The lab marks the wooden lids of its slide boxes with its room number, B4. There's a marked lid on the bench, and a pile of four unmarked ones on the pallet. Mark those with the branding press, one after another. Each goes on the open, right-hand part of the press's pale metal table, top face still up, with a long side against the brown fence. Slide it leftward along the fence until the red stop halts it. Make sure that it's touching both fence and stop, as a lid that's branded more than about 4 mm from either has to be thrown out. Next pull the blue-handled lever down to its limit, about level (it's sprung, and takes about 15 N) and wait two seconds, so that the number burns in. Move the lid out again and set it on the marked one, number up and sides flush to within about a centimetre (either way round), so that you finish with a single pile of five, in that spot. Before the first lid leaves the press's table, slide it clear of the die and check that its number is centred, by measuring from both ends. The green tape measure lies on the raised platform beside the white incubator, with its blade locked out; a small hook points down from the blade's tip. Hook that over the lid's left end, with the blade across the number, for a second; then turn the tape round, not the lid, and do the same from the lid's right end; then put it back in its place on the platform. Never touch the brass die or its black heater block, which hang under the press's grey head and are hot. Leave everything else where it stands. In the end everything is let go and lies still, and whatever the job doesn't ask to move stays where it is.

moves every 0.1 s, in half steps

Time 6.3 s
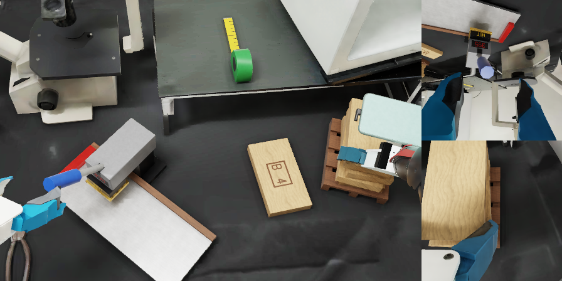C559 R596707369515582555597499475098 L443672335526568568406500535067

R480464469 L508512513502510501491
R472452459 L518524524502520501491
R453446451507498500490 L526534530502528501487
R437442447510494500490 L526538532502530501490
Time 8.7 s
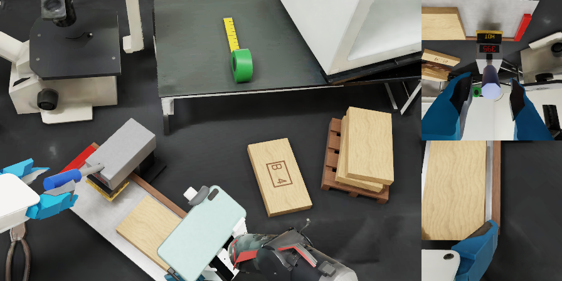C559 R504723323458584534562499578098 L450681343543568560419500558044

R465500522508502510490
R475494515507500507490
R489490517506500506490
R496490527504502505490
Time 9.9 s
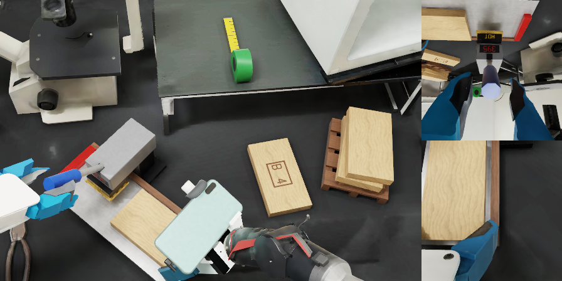C559 R502723326455583533562503578098 L450681343543568560419500558044

R506496531509504501490
R504496529509504501490
R489498545507506500490
R472498559507506497490
R451498573507504497490
R437498568
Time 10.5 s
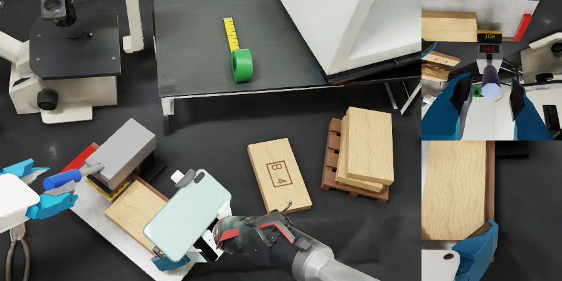C559 R497723332457583534563500578098 L450681343543568560419500558044

R449498557504504501490
R446498558503506502490
R427494579506506502490
R433494570505506503490
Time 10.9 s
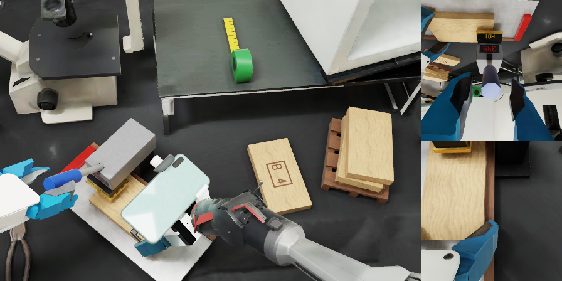C559 R490723338458584534563500578098 L450681343543568560419500558044

R443496570507504504490
R436494573507506504490
R447496563507504504490
R464496550505504503490
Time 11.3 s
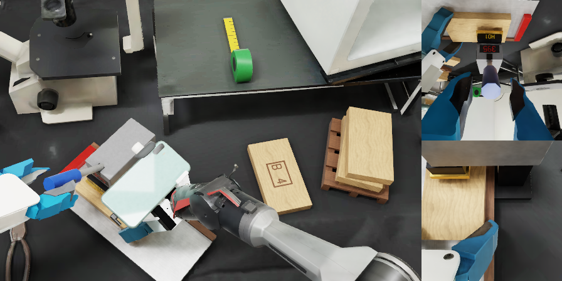C559 R481724345458584535563500578098 L450681343543568560419500558044

R471496543505504503490
R472494544505504503490
R472496541505504503490
R475494548507504504490
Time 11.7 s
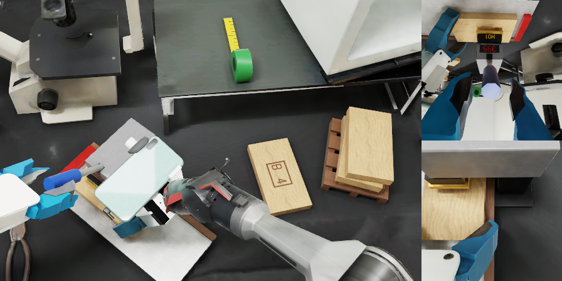C559 R478724347458584534563500578098 L450681343543568560419500558044

R474494545505504503490
R480496537505504503490
R483496532505504503490
R483496532505504503490
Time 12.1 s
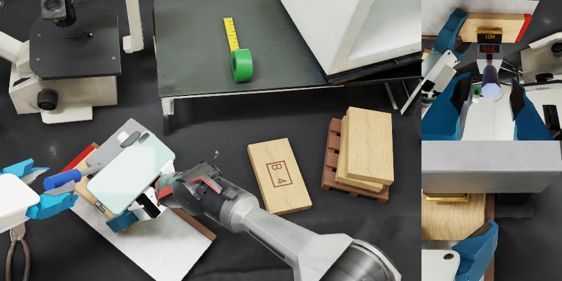C559 R475724349458584534563500578098 L450681343543568560419500558044

R487496530505504503490
R488496528507504504490
R488496528506504506490
R487496530507504507490
R500500500500500500490
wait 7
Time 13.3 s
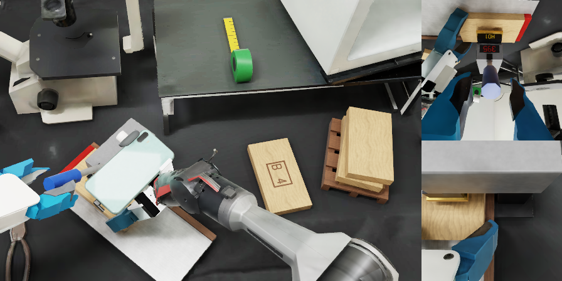C559 R475724349459585534563500578098 L450681343543568560419500558044

L500500500500500500467
L500500500500500500467
L500500500500500500481
L499500502500500500486
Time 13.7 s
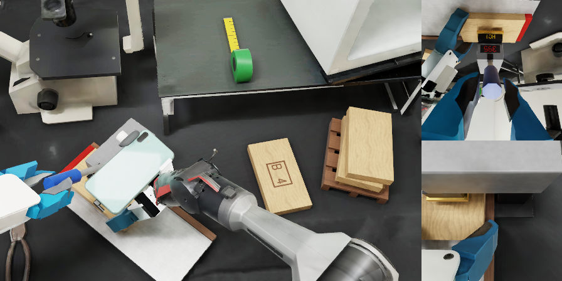C559 R475724349459585534563500578098 L450681343543568560419500558025

L499500502500500500486
L499500502500500500486
L490518490496500502490
L480536479491500506490
L474560468487500508490
L463582455482500512490
L453604444477502516490
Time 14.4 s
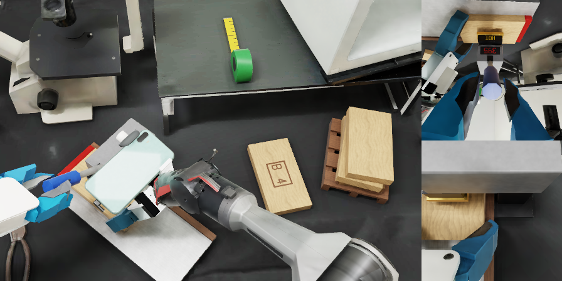C559 R475724349459585534563500578098 L450683342543567560419500559025

L448622438473504518490
L447632435470506519490
L446640434468506519490
L448638438469506520490
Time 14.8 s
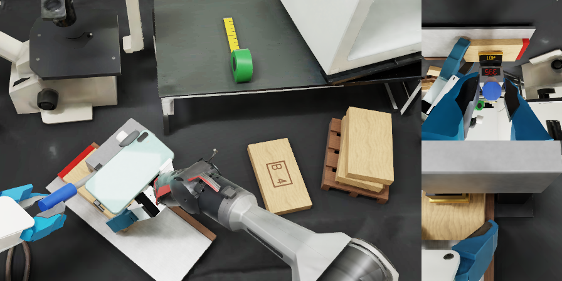C559 R475724349459585534563500578098 L446694336541573555421499561025

L452632443470504519490
L455624448472502517490
L456616451473500515490
L458610452475500515490
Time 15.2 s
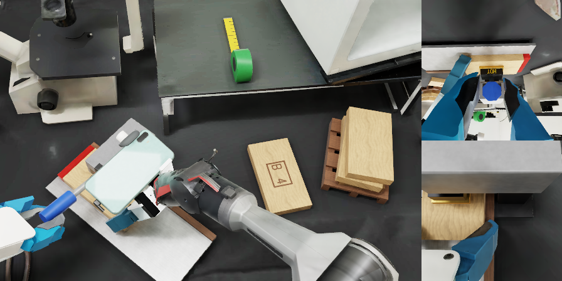C559 R475724349459585534563500578098 L444701334540576552422499562025

L459618450475500515490
L456620451474500516490
L456622451474500516490
L456624451473502518490
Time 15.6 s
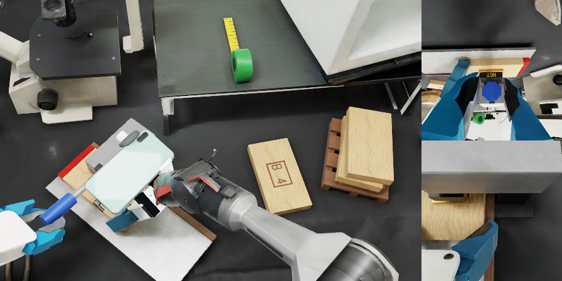C559 R475724349459585534563500578098 L444704334539576552421498562025

L454628450473502518490
L454632450470502519490
L453640449470500519490
L454632450470500519490
